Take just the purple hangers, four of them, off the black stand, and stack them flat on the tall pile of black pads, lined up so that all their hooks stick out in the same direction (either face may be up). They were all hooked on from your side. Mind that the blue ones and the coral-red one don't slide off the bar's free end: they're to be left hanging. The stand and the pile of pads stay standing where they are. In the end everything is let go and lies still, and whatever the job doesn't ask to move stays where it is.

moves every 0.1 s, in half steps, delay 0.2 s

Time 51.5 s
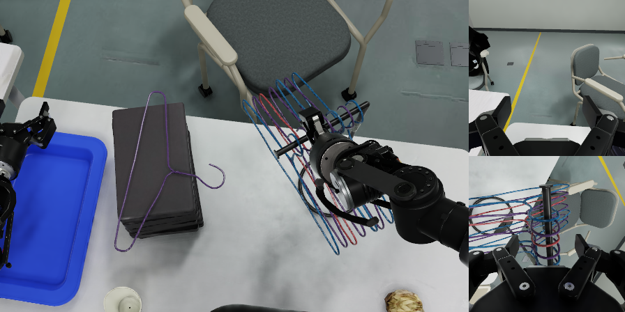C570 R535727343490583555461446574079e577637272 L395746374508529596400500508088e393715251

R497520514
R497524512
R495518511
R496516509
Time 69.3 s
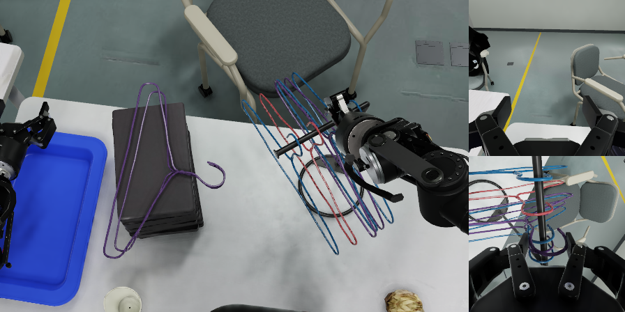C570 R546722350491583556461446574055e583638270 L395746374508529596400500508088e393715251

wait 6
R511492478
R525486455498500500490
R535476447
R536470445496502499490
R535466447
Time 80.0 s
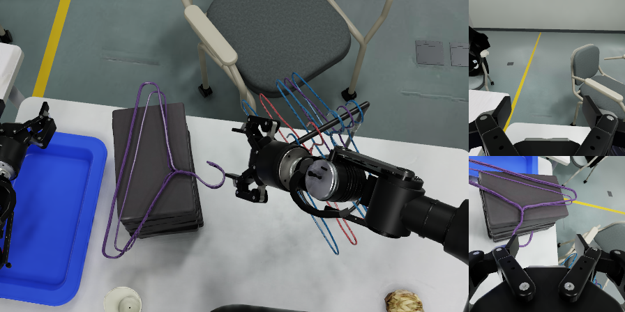C570 R502726338446573542512457590079e584657278 L395746374508529596400500508088e393715251

R571478504508492475500
R570480508509494478500
R571484511509494478500
R571488515507492477500
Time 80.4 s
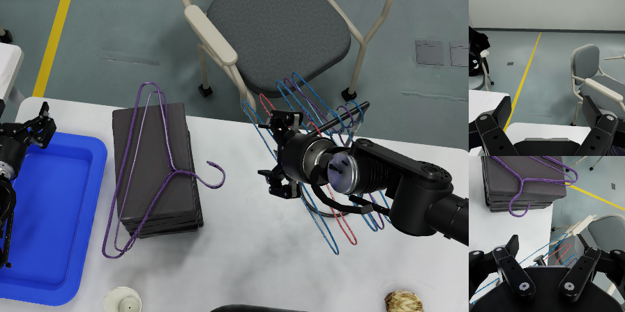C570 R514723338456579543501452588079e587649275 L395746374508529596400500508088e393715251

R568488516507492477500
R569490520509494478500
R569494522509494478500
R571496523509494478500
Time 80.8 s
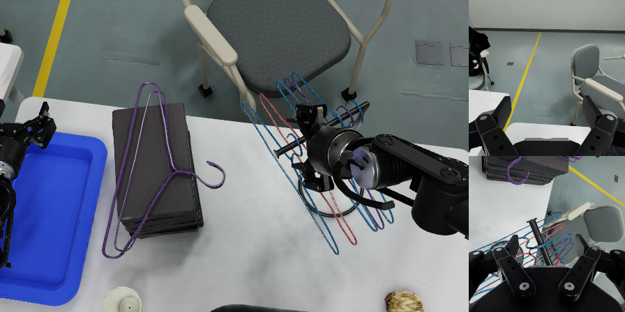C570 R528721341467583546487448585079e589644271 L395746374508529596400500508088e393715251

R569496522509494478500
R542498514505498487500
R534498512505498487500
R540500514506496485500
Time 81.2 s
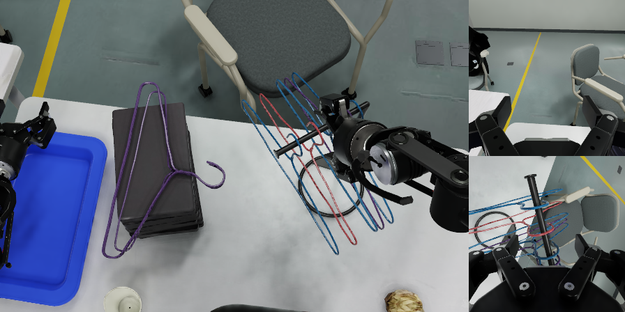C570 R540721345477584550475446580079e590641269 L395746374508529596400500508088e393715251

R541500516506496485500
R524500510502498492500e486484497
R519498507502498492500e482482496
R520496509504496491500
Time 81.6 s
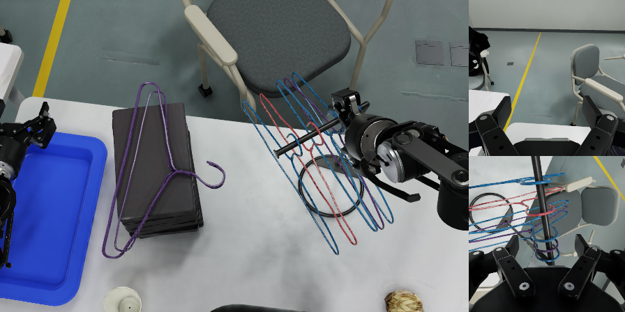C570 R548721347484584552469446578079e589640268 L395746374508529596400500508088e393715251

R520498509504496493500
R519500508503498495500
R517500506503500495500
R515500506503498495500e486488499
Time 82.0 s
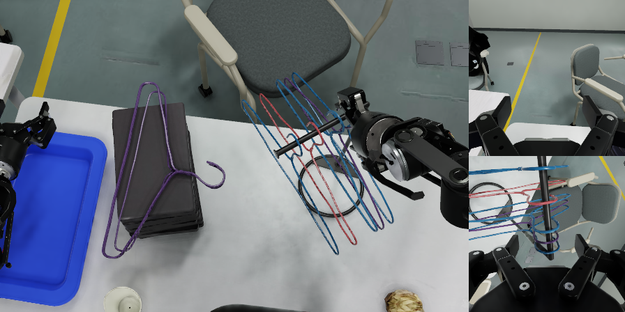C570 R551721349488584553463446576079e588638268 L395746374508529596400500508088e393715251

R515500506501498494500e484486498
R513498505502498492500
R507498504
R504500501
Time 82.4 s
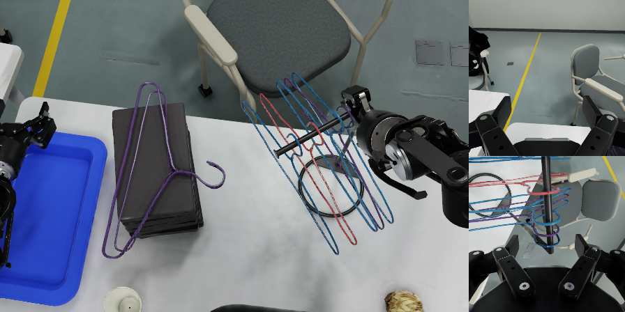C570 R554721350490583554461446575079e586637268 L395746374508529596400500508088e393715251

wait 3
R501522513
R498540524
R495548521
R497530512
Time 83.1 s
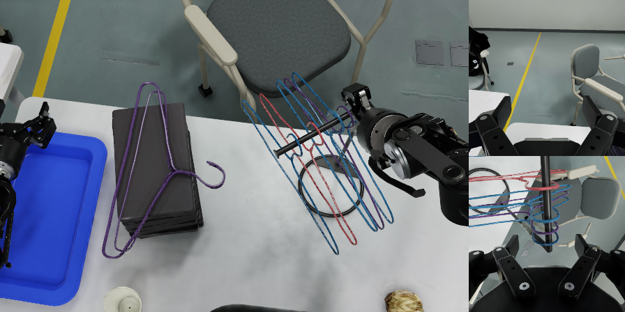C570 R554724353491583555460446574079e585639270 L395746374508529596400500508088e393715251

R498522510
R497522514
R495524511
R496520509
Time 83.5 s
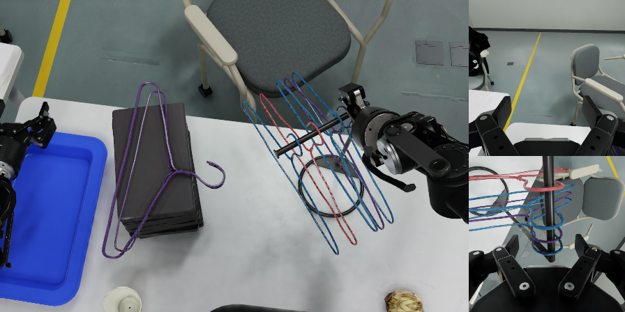C570 R554729356491583555460446575079e583643273 L395746374508529596400500508088e393715251

R496516507
R496514507
R496514507
R496514507
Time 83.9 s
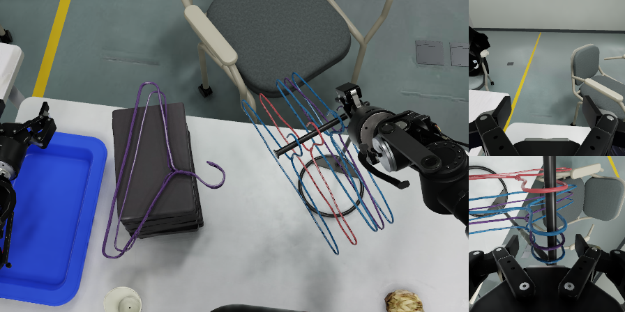C570 R554732357491583555460447575079e582646275 L395746374508529596400500508088e393715251

R497512505
R498506501
hold
hold
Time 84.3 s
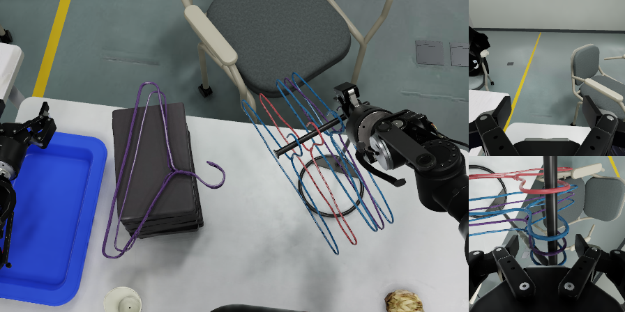C570 R554735359491583555460447575079e581648276 L395746374508529596400500508088e393715251

hold
R498500500500500502460
R498500500500500502460
R500500500500500502471
R500500500500500500484
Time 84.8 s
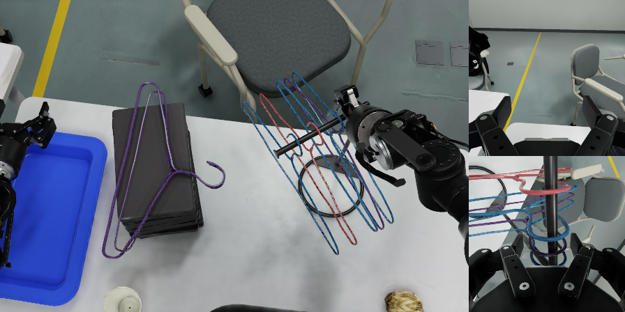C570 R553735359491583555460447575061e581648276 L395746374508529596400500508088e393715251

R500500500500500500484
R500500500502500500484
R503474495
R510450486
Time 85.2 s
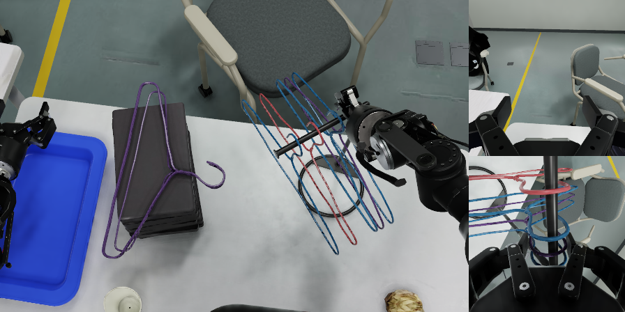C570 R553735359491583555460446574055e581647276 L395746374508529596400500508088e393715251

R511432486
R510432486
R506458493
R500482498
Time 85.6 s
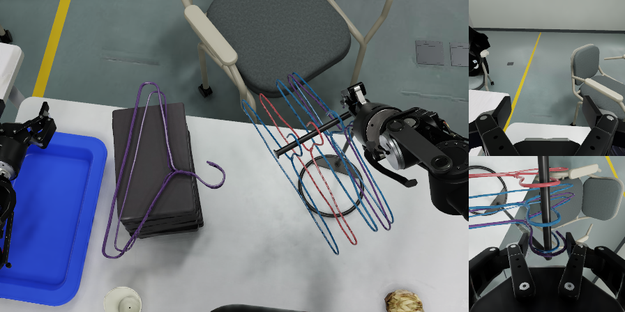C570 R555726356491583555460446574055e583642273 L395746374508529596400500508088e393715251

hold
hold
hold
hold
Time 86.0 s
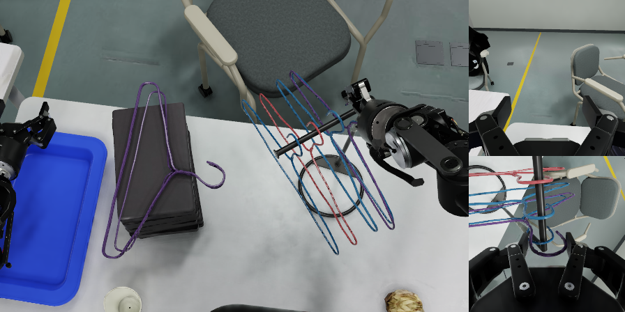C570 R555722355490583555460446574055e585638269 L395746374508529596400500508088e393715251

R512492476498500500490
R526486453
R534478442497504497490
R533472440495504497490
R528468441495504497490
R530468441495504497490
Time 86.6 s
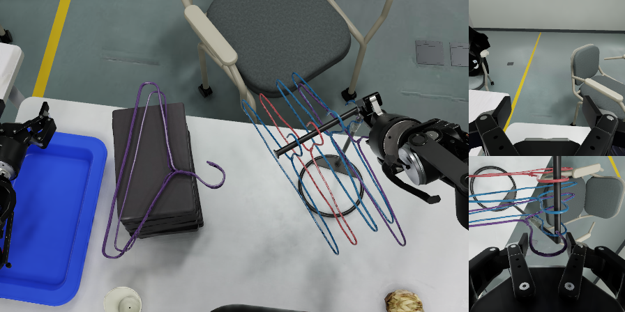C570 R559719346492584553460448576055e589634264 L395746374508529596400500508088e393715251

R528468441492504498490e508460448
R528466441493504496490e500458447
R528464443495500495490
R528468441495500497490
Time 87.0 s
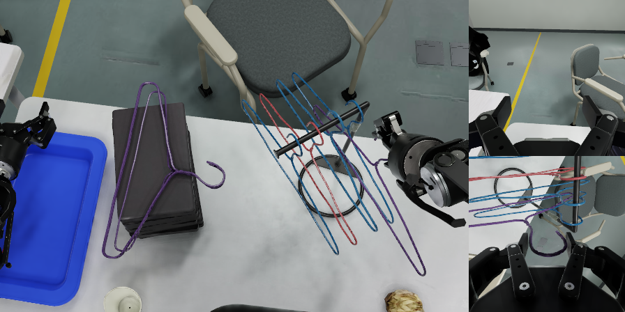C570 R565714333495587548462454580055e593628254 L395746374508529596400500508088e393715251

R530472441495500497490
R532476442495496495490e510478439
R537480441497494495490e511482435
R533482446497494495490
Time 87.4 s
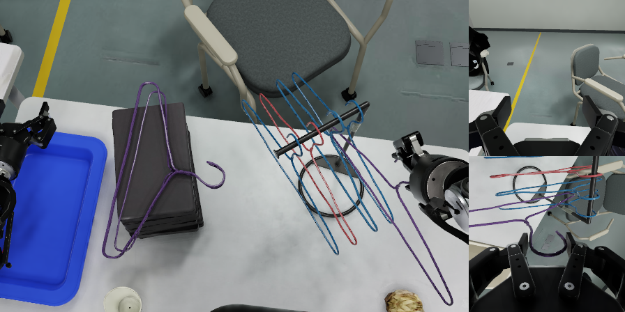C570 R571708321498590544460459582055e596623243 L395746374508529596400500508088e393715251

R546486463498492500490
R562490480499492504490
R560494488501496506490
R559492504502498509490
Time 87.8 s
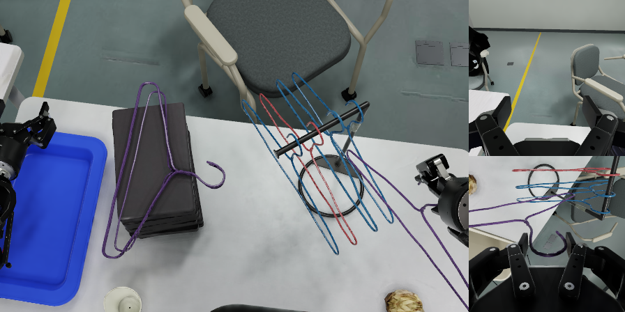C570 R581705311497591541453462580055e601623232 L395746374508529596400500508088e393715251

R564492517502500511490
R573494523501502513490e506506508
R571498521499500514490e502506517
R571498521498500516490
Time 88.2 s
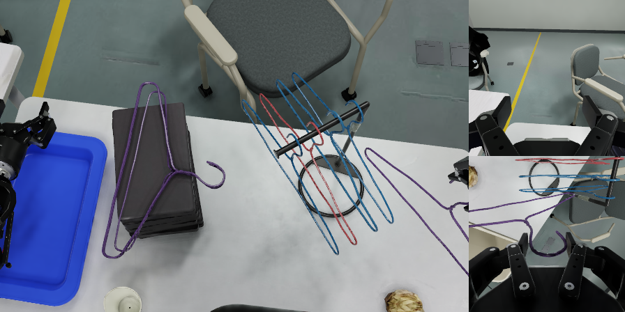C570 R592704313490590542455458579055e606626229 L395746374508529596400500508088e393715251

R547502503497496520490
R523508483495492523490
R486510464495488523490e502502500
R466514453493486521490e496492493
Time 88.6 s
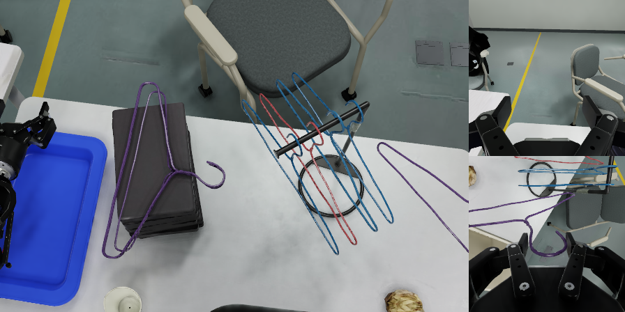C570 R602703314477589540458454578055e608628231 L395746374508529596400500508088e393715251

R452512450493484519490
R447512453494486517490
R445518456493490519490e493492494
R442522460493490519490e488488505
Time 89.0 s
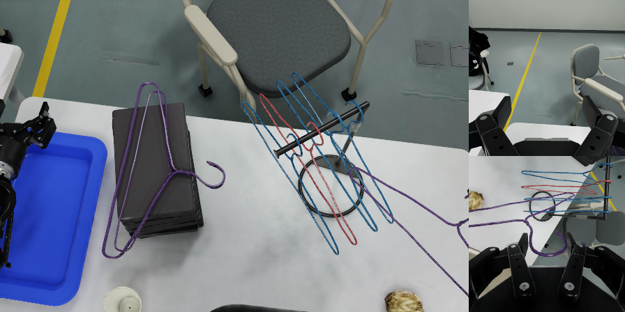C570 R594706304459585532457451576055e609629230 L395746374508529596400500508088e393715251

R442528468490492518490
R440534474489494520490
R440542484487498520490
R443546491487502520490
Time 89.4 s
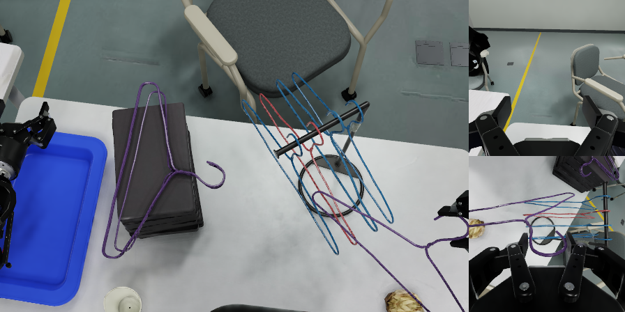C570 R581711298445580525460449576055e609629231 L395746374508529596400500508088e393715251

R445550499485504519490
R448552504485506519490
R448552510485508519490
R448548512485510519490
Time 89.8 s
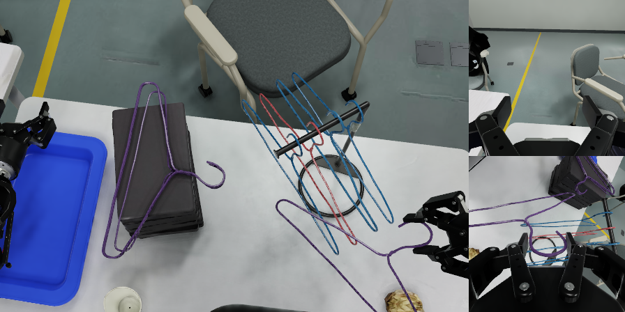C570 R570719298434573520469450581055e610634240 L395746374508529596400500508088e393715251

R445546516488512518490e509542541
R443542517490512516490e513546534
R441536517493514519490
R438534518493514519490
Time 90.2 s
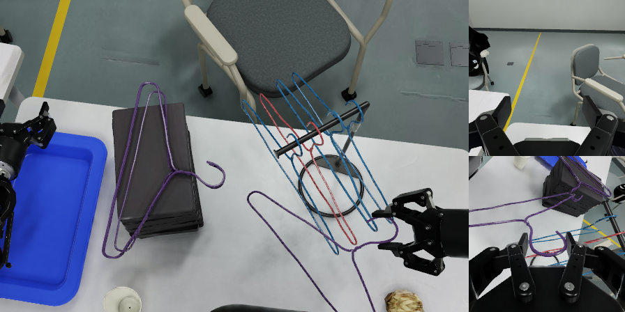C570 R560727302428566520481453586055e610639249 L395746374508529596400500508088e393715251

R436530520494516517490
R435526522496516518490
R432522519496516518490e495540532
R430522516494516517490e495542532
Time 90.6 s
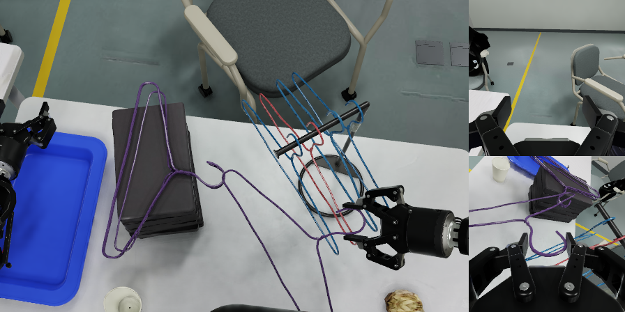C570 R548732307422557528498454589055e609647256 L395746374508529596400500508088e393715251

R429516512494516517490
R428516510494514517490
R425514503492514519490
R426514499490514518490
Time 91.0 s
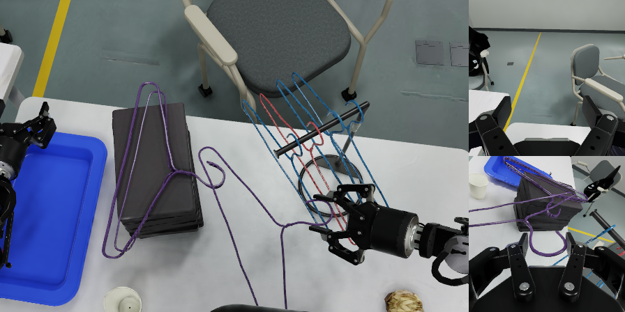C570 R534735312420547536515456589055e607654263 L395746374508529596400500508088e393715251

R423512494488512518490
R422510492488510518490
R423510494488510518490
R425512497486512517490e474552525
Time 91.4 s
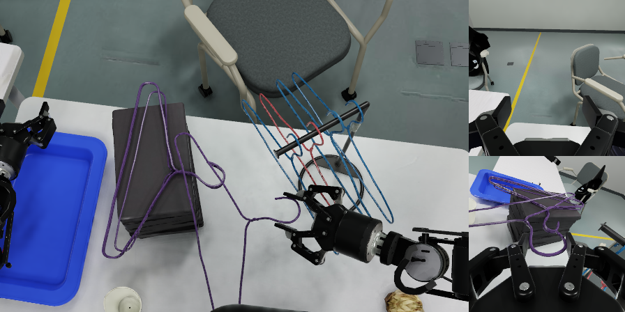C570 R520736313419540543529465589055e602661270 L395746374508529596400500508088e393715251

R426516507488512518490e470558524
R432520519488512518490
R437524530488512516490
R442524538490512514490
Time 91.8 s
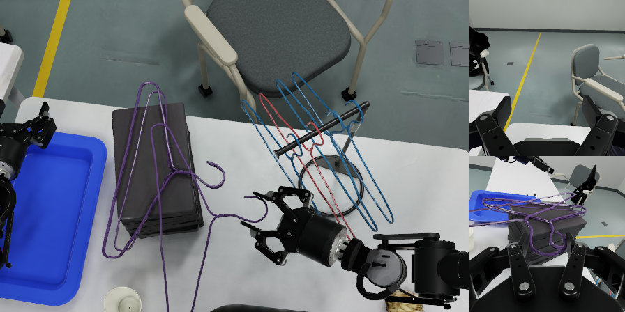C570 R506739315418533547541477588055e595671275 L395746374508529596400500508088e393715251

R453528544491512512490
R458530548491512512490
R463532553493512511490
R466532549494510509490
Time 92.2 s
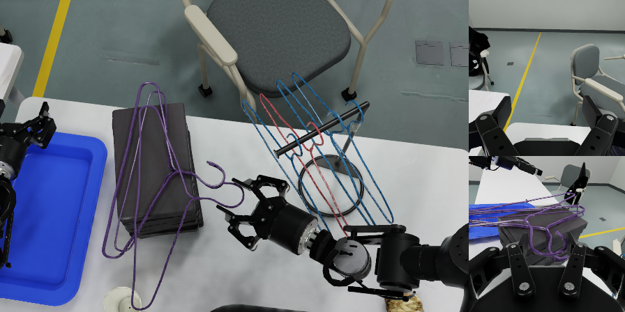C570 R495745326421529554553489584055e586682278 L395746374508529596400500508088e393715251

R479520530497506505490e483542494
R482520523497504503490e488540491
R488526526497506505490
R486526525497506505490
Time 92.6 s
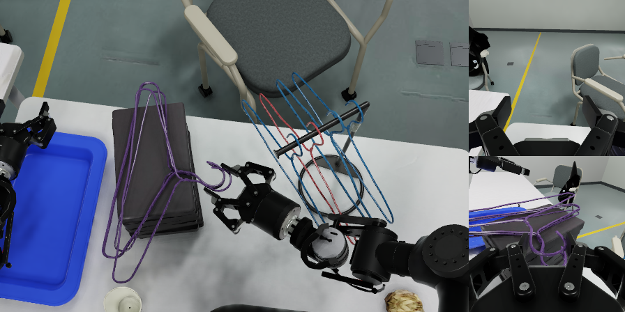C570 R490749334422527557557494582055e580691278 L395746374508529596400500508088e393715251

R486520517
R489516512
R494516509500502502490
R495516505
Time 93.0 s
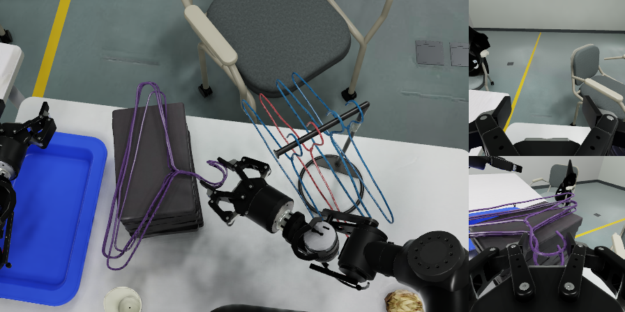C570 R489754338423526558560496580055e577696277 L395746374508529596400500508088e393715251

R493514503
R493512504498500501490e496524489
R495512505e497526487
R499514504
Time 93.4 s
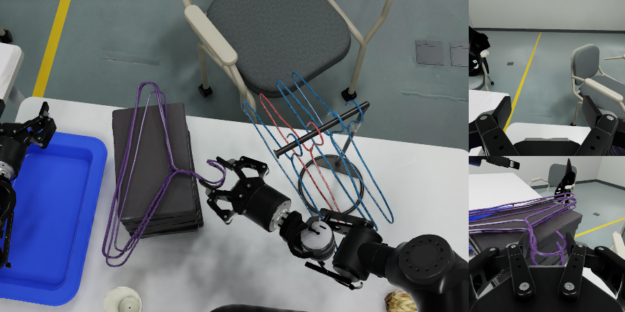C570 R488756339423526559560497580055e575699277 L395746374508529596400500508088e393715251

R498508500
hold
hold
hold
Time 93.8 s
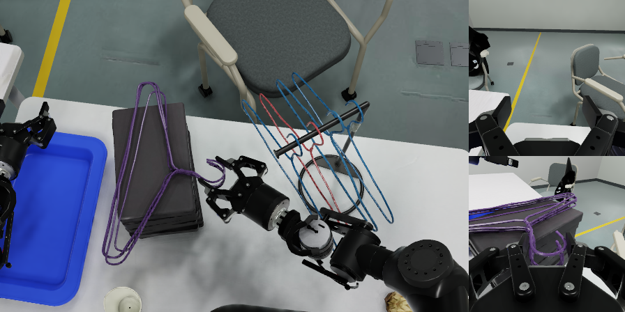C570 R488758340423526559560498580055e575702275 L395746374508529596400500508088e393715251

R499500498500502502525
R498500500500502502525
R498500500500500500520
hold
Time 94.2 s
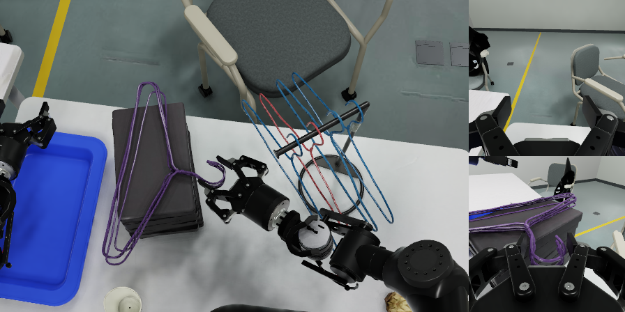C570 R487758340424526559561498579067e574702275 L395746374508529596400500508088e393715251

hold
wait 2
R499474494500500498500
R497446487501498496500
R487444468503492488500
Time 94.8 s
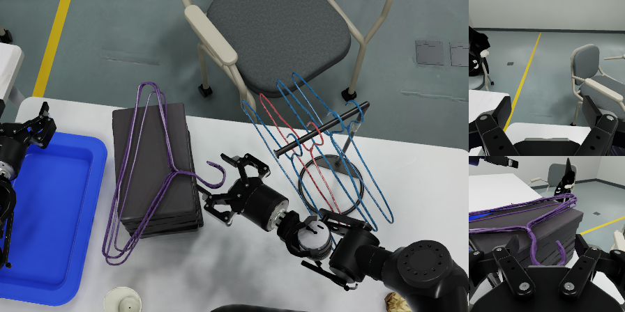C570 R487757339424526559561498579079e575701276 L395746374508529596400500508088e393715251

R482456455502490482500
R481472457501490486500e517470506
R490480473502494492500e512488501
R495490485499498494500
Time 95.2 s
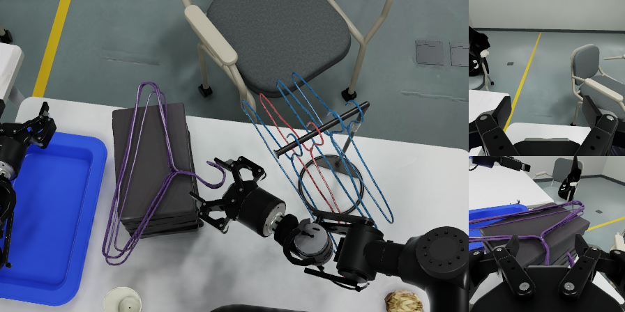C570 R483747331423533555555491583079e579691279 L395746374508529596400500508088e393715251

R495490486
R495490488501498496500
R496492489
R495492488501498496500
